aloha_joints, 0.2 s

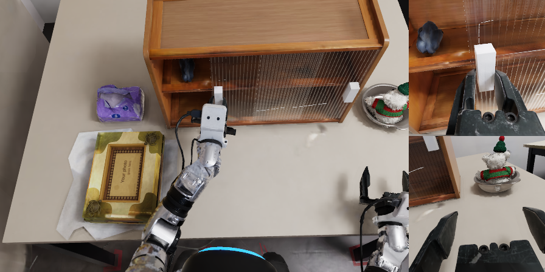R joints -1 -28 -18 28 29 -13 28, 331 -337 61, 100 -4 -5, -4 -100 -2, 81. L joints -38 12 -20 2 -25 35 30, 444 62 157, 99 -4 -9, -5 -100 -6, 21. Camera 2 5 860, 44 10 -89, 11 -99 -6
[-0.661, 0.208, -0.355, 0.035, -0.429, 0.610, 0.528, 0.26, -0.011, -0.491, -0.315, 0.487, 0.510, -0.219, 0.495, 1.00]

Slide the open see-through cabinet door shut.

[-0.595, 0.287, -0.273, -0.051, -0.469, 0.635, 0.517, 0.20, -0.011, -0.491, -0.315, 0.487, 0.510, -0.219, 0.495, 1.00]
